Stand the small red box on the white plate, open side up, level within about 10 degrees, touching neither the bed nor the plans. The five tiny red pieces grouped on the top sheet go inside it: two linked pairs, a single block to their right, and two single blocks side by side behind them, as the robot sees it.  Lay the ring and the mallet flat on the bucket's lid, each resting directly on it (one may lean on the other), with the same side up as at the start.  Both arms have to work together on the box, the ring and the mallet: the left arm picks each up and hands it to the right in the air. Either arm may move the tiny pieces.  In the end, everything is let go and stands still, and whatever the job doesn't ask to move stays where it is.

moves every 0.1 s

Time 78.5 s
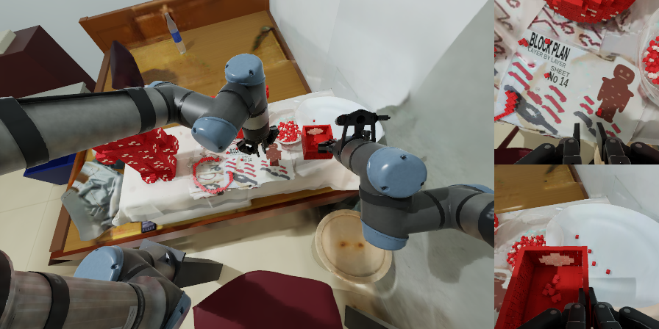C561 R550636340499573569600504498007 L492641336502600502590498544021

R519499518500513500493 L485506491507471503500
R518500518500514500493 L485506491507471504500
R518501518500515501493 L485507491507471504500
R517502518501515501493 L484507491506471504500
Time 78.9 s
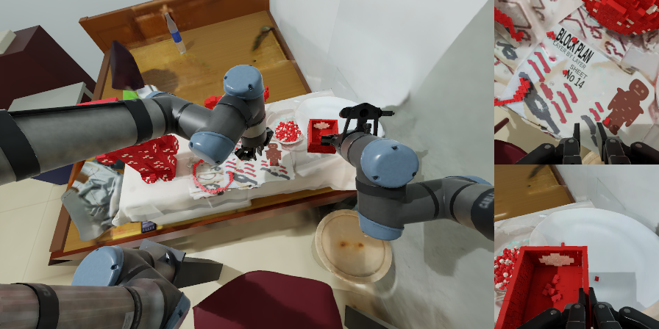C561 R554636344506573568599504486007 L489642334498600508576497565021

R517503518501516501493 L484507491506471505500
R517504519501516500493 L484506491506471505500
R516505519500517500493 L484506491506471506500
R516505519500517500493 L484506491505471506500
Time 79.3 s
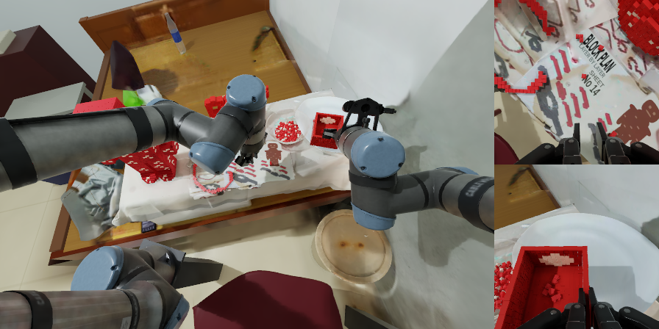C561 R559637349515572568596505473007 L485643332491599511559496581021

R516506518500517500493 L484506491505471506500
R516507518500517500493 L484507491504471506500
R516507518500517500493 L484507491504471507500
R515508518500517500493 L484507491503471507500
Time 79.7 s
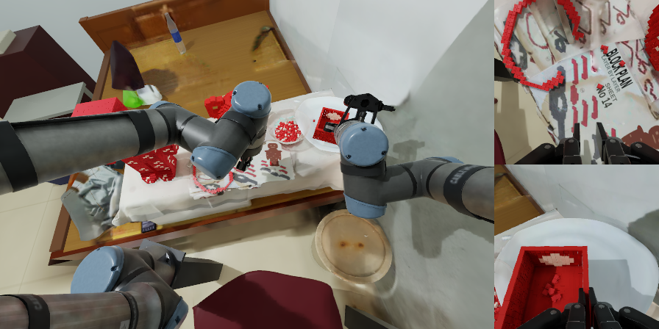C561 R562638353525572565591505460007 L481644330483598512537495593021

R515508518500517500493 L484508490503471507500
R515509518500517500493 L484507491503471507500
R515509518500517500493 L484507491502471508500
R515509518500517500493 L484507491502471508500
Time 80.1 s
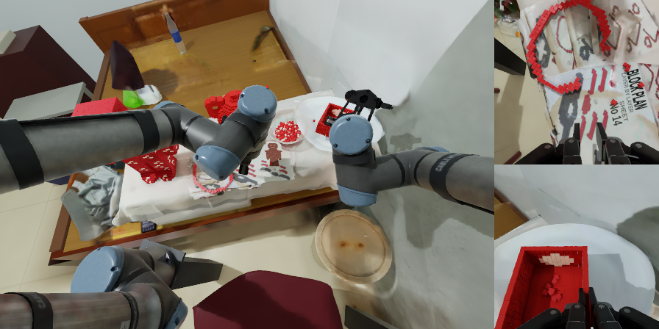C561 R566640357534572560585505447007 L477646328475596509514494599021

R515510517500517500493 L484507490501470508500
R514510517500517500493 L485507490501470508500
R514511517500517500493 L485507490500471508500
R514511517500517500493 L485507490499471508500
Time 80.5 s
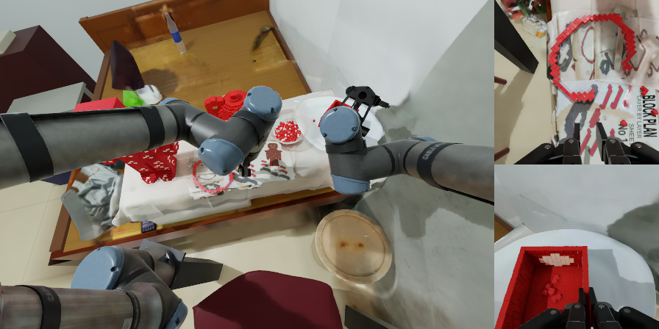C561 R570642361542572555576505436007 L473647326467594503490493599021

R514512516501516500493 L484507491499471508500
R513512516501516500493 L484506491498471508500
R511515513500513500493 L484506491498471508500
R509517511500510500493 L484506490498471508500
